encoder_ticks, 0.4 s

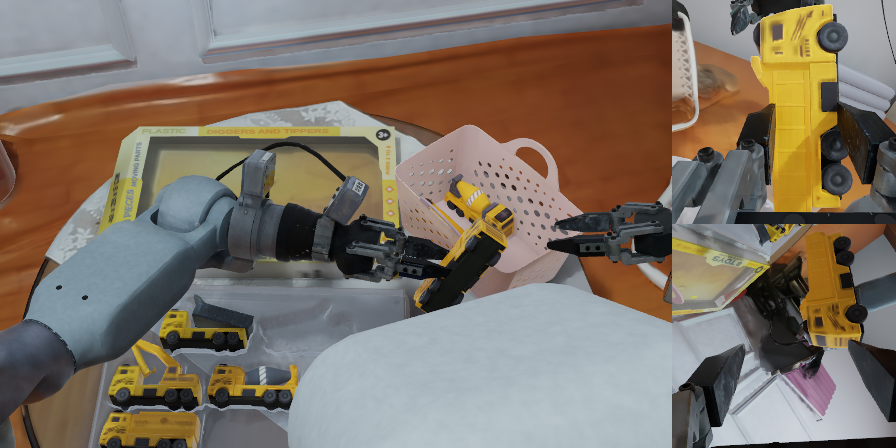R joints -52 -33 -18 109 -67 -3 60, 382 -311 335, 49 80 -33, -63 59 50, 70. L joints -13 -71 65 -63 -87 10 76, 404 -186 307, -53 -85 -1, -77 48 42, 37. Camera -49 97 1043, 58 -20 -79, -32 -95 0
1461,1669,1847,3285,1290,2014,2728,70,1896,1238,2782,1330,1055,2158,2908,37

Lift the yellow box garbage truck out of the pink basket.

1352,1693,2002,3231,1262,2135,2635,65,1849,1238,2825,1381,1144,2146,2933,0
